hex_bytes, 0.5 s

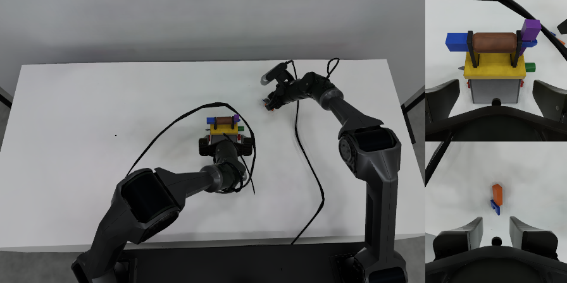R 181 890 521, -35 87 35, -74 -3 -67, 34. L 20 847 351, -1 71 71, 100 0 1, 98. Camera 954, -2 93 38, 100 2 0

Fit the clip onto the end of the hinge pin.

81280B87F7F47FC7C7A5E800800800800800800003
